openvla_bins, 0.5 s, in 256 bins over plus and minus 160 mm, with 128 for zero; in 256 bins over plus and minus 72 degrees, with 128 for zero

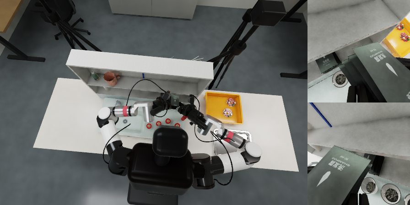R 195 10 1030, -53 -51 68, 84 -18 52, 0. L 100 -9 1017, 60 -38 71, 77 50 -39, 0. Camera 1331, 1 -32 -95

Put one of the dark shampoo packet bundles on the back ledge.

41 158 176 128 125 118 0 40 165 175 128 124 118 0
